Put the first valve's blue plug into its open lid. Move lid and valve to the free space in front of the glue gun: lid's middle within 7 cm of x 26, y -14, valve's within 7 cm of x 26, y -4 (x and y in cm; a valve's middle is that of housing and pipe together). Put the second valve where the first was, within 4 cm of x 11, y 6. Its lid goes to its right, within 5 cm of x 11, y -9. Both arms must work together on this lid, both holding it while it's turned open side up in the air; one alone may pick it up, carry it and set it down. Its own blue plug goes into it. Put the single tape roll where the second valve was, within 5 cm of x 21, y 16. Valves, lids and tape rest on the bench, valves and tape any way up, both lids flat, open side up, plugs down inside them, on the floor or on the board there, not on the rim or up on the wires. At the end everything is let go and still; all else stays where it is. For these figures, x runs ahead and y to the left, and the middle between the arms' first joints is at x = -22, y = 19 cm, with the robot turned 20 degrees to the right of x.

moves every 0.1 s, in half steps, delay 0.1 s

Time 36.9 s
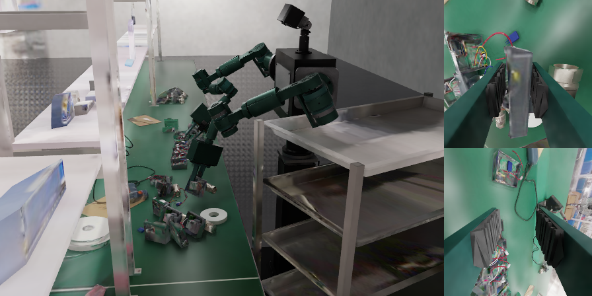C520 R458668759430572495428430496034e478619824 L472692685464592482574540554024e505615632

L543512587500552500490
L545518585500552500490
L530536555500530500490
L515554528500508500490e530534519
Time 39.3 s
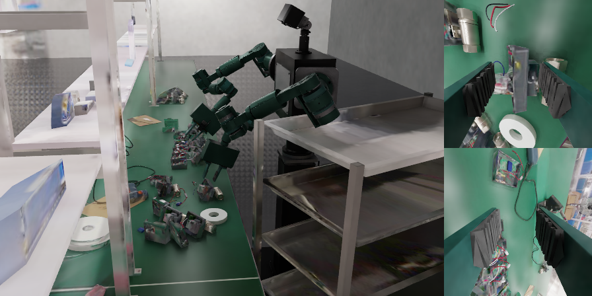C520 R458668759430572495428430496034e478619824 L484693703460592496588540525045e509618637

L457416449
L462442460
L476466475e492508477
L491484489e503520488
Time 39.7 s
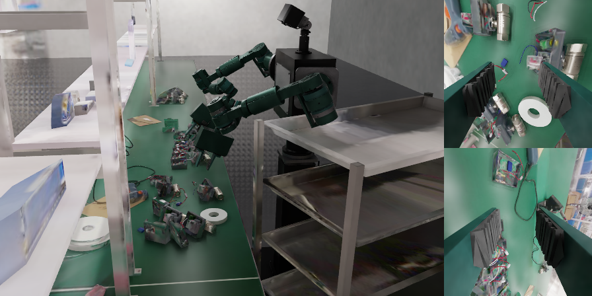C520 R458668759430572495428430496034e478619824 L477679695460591496588540525045e503612630

L498500496
hold
hold
hold
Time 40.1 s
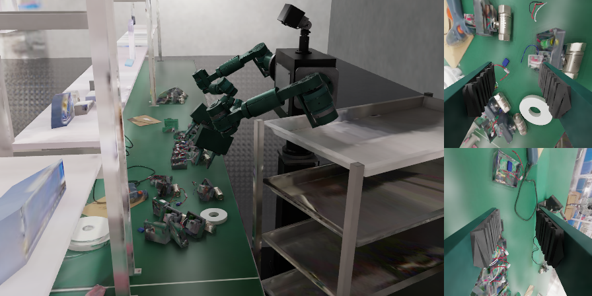C520 R458668759430572495428430496034e478619824 L477679694460592496588540526045e503614629

L495506493498498498500e496498496
L481522474495494491500e491490487
L461538448493490485500e483482474
L446546424492484479500e476474463
L433546409495476475500e474466457
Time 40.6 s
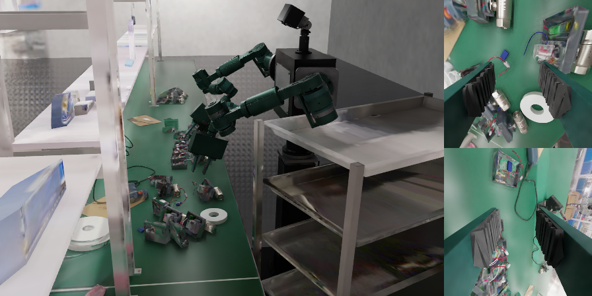C520 R458668759430572495428430496034e478619824 L470687684471595489590531530045e500610624

L426540402502468476500e473460453
L420528401508464479500e473458449
L415512407514462483500e477458451
L416500417517462490500e481460454
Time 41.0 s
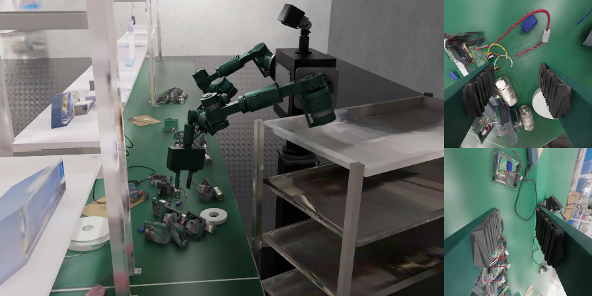C520 R458668759430572495428430496034e478619824 L453694663490599489583514554045e495603615

L423490430517466494500e486466460
L437486445514474497500e491474469
L461490470510484501500e494482479
L485496488504494500500e497492492
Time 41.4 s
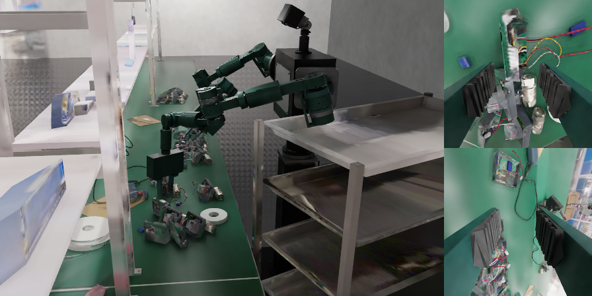C520 R458668759430572495428430496034e478619824 L440692651494600497571506570045e493597608

hold
hold
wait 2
L500510502
L500520504
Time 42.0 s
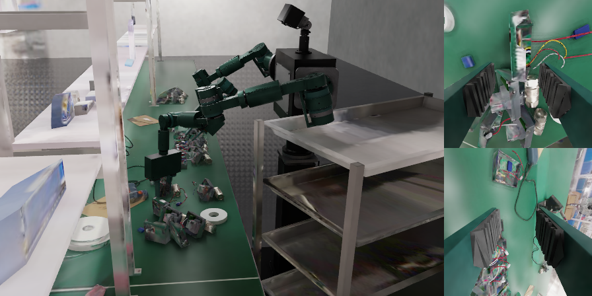C520 R458668759430572495428430496034e478619824 L439692650494600498570505571045e493597608

L499534506500498500494
L497548506500496502494e512542521
L500548504e514544522
L502546500
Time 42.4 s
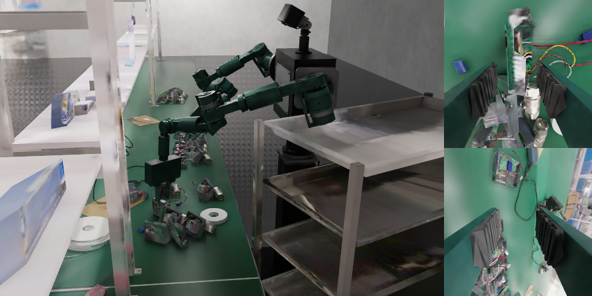C520 R458668759430572495428430496034e478619824 L439700651493600498569506572041e494602611

L500534502
L500524500
L500512502500500498460
L500504500500500498460
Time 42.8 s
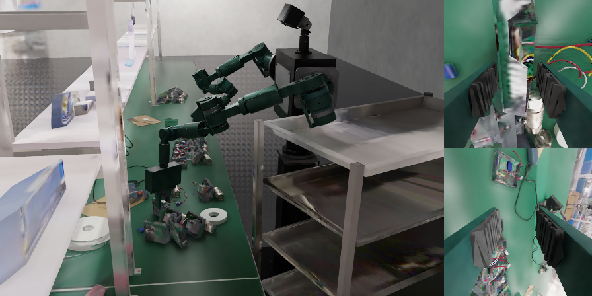C520 R458668759430572495428430496034e478619824 L438707651494600498569506572031e496606616

L502500502500500500469e501508494
L500500500500500500478
L500502498500500500478
L500500498500500500478
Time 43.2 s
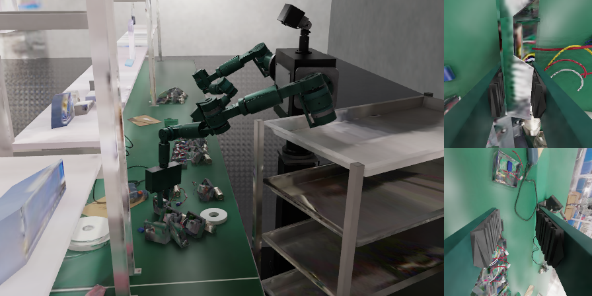C520 R458668759430572495428430496034e478619824 L439706652494600498570505571022e497607617

hold
hold
hold
hold
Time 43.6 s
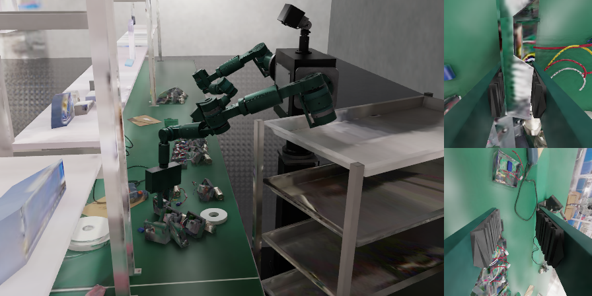C520 R458668759430572495428430496034e478619824 L439706652494600498570505572022e497607617

hold
L489496493498500504490
L479490486495500506490
L472478481493500505490
L466470480493500507490
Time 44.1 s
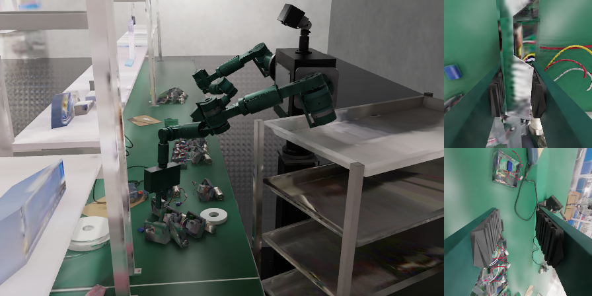C520 R458668759430572495428430496034e478619824 L436705650492600496569508572022e496606617

L474446501495502506490
L482426516
L488424541510514503490
L493430564522528504490
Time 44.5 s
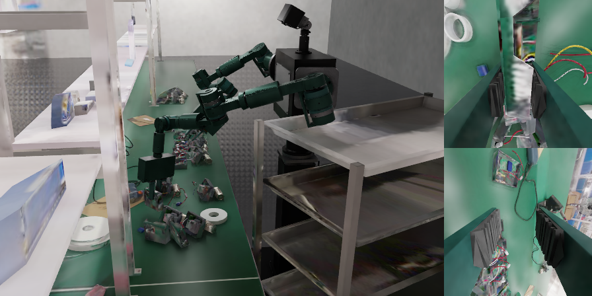C520 R458668759430572495428430496034e478619824 L431693651488599495571512569022e495600618

L498436574526538505490e491506451
L501440585529544507490e498518466
L507446589529540507490
L514446594528538505490
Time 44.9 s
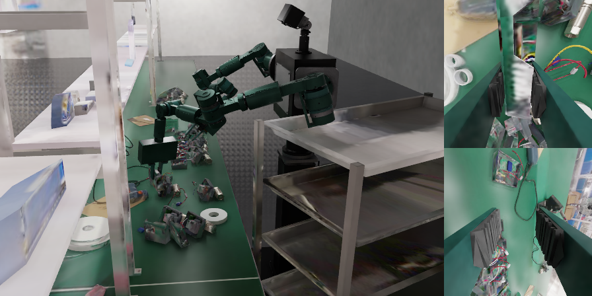C520 R458668759430572495428430496034e478619824 L431679669486597518588504547022e493599610

L519448590531546507490
L523450591537552508490e504524498
L523454585535550508490e506524519
L526460581532544505490
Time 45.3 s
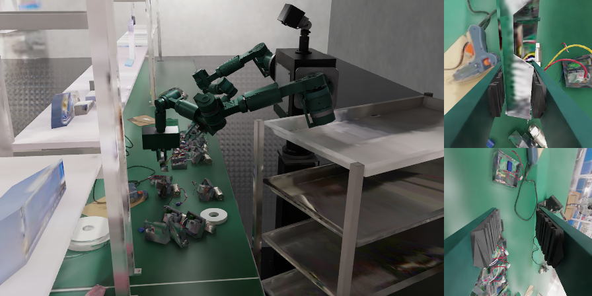C520 R458668759430572495428430496034e478619824 L434667689493588547599502512022e493600610

L520470560524530502490
L512482535514518501490
L506492517506508501490
L502498504e504510504
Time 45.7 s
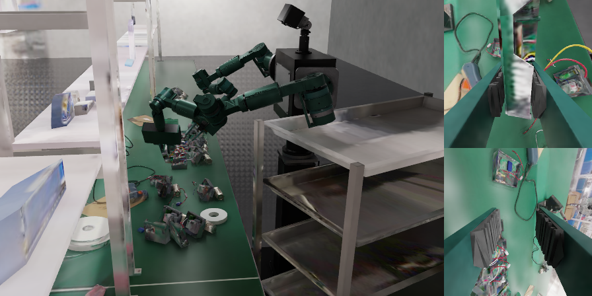C520 R458668759430572495428430496034e478619824 L438663699502580559599504491022e494600616

Le502512502
hold
hold
hold
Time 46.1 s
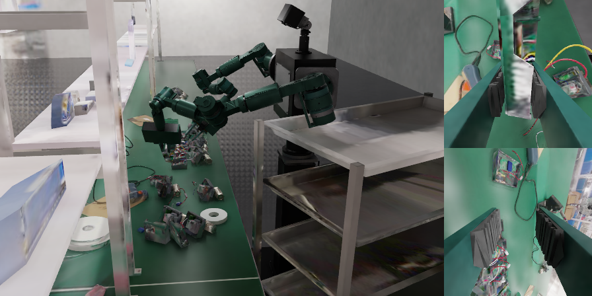C520 R458668759430572495428430496034e478619824 L438662699502580560599504491022e495601617

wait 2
L498500502e500502498
L496504504500498502490e500502498
L491508509500494504490e501504494
L483512512499492506490e500502498
L478516516499490508490e502502500
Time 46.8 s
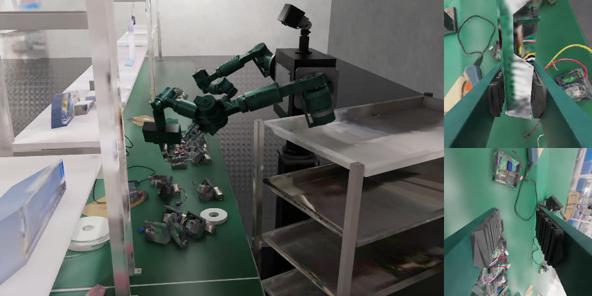C520 R458668759430572495428430496034e478619824 L437664701499580560600506493022e495601617

L478516522501488510490e502504498
L475520524501488512490e500504498
L475520526503486512490e502502500
L475518530505486513490e502502500
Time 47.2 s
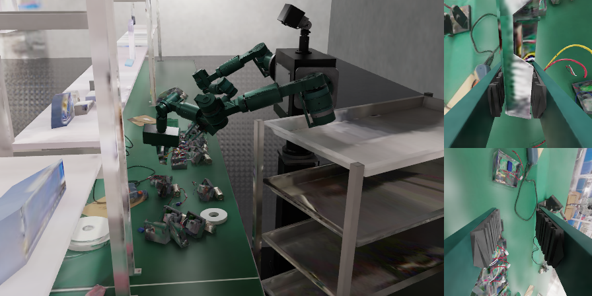C520 R458668759430572495428430496034e478619824 L431668706487579559599514503022e495602617

L475518532507488515490e502500502
L479518532509488515490e500500500
L483518532510488515490e500500500
L489514533513490513490e500500500
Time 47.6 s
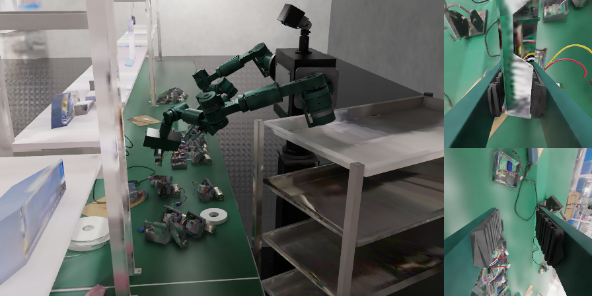C520 R458668759430572495428430496034e478619824 L427672712472574562596524514022e495602616

L495514532515492512490e500500500
L501510532517494512490e500498500
L509506529519496510490e498496500
L515506526519498508490e498496500
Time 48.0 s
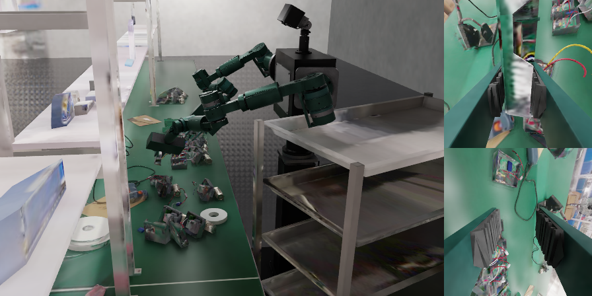C520 R458668759430572495428430496034e478619824 L426675719463563568593529524022e495602616

L520506522519502508490e500496502
L526504519522504504490e498494502
L533502513522504500490e498494502
L535500510522506498490e498494502
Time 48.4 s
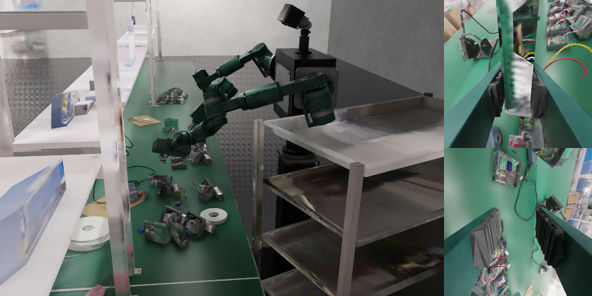C520 R458668759430572495428430496034e478619824 L432676724462549578592528527022e495601616

L538498504520508498490e498492504
L542496498518512498490e498492502
L541496492519510494490e498492504
L541496488517510494490e498492504
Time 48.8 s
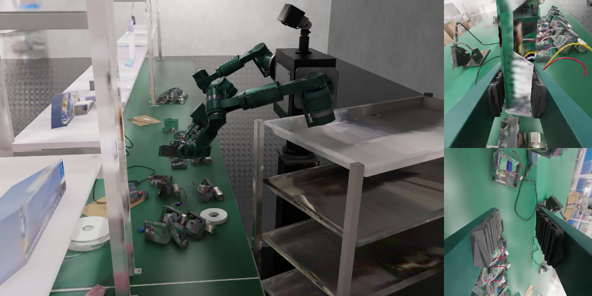C520 R458668759430572495428430496034e478619824 L443677724470536588595520524022e494599617

L540492486517510492490e498494504
L538490484515512491490e498494504
L534490483513512491490e499492506
L530492483511510491490e499494506
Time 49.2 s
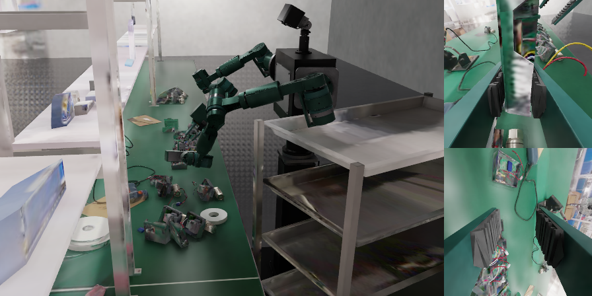C520 R458668759430572495428430496034e478619824 L452675720480528594598509518022e494598617

L526492485509508493490e498494504
L522490486507508493490e498492502
L517490490505506494490e498494502
L511492493504504498490e500496502
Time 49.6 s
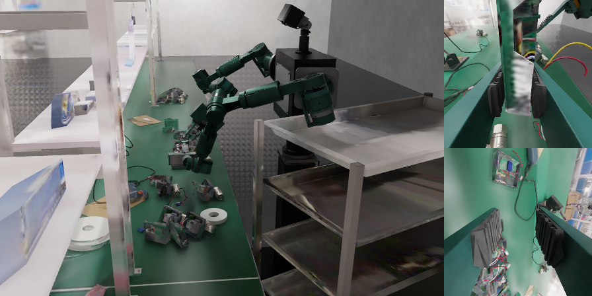C520 R458668759430572495428430496034e478619824 L457674717487524596599502513022e494597618

L504494496e500498502
Le500498502
L498496502
L500496504
